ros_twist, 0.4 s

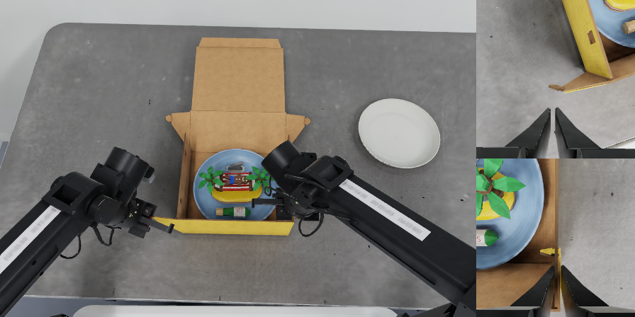R 257 -116 96, 17 2 -98, -2 -100 -2, 5. L 229 183 121, 19 -10 -98, -37 -93 3, 4. Camera -1 -2 848, 45 0 -89, 0 -100 0

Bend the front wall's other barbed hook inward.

right_twist: {linear: {x: 0.000, y: 0.000, z: 0.000}, angular: {x: 0.00, y: 0.00, z: 0.00}}
right_gripper: {position: 0.000}
left_twist: {linear: {x: 0.028, y: -0.003, z: -0.077}, angular: {x: 0.03, y: 0.00, z: 0.02}}
left_gripper: {position: 0.000}
